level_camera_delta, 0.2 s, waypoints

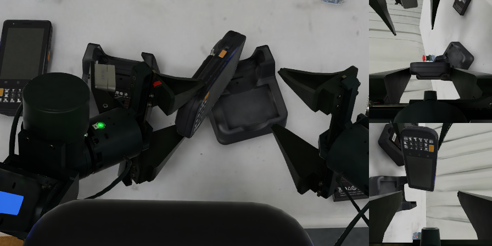R 108 680 417, -65 21 73, 2 -96 29, 82. L 4 700 426, 78 30 55, -20 95 -25, 68. Camera 849, 0 87 50, 100 0 0

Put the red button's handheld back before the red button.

R493496502504503505502 L514469500505505492459
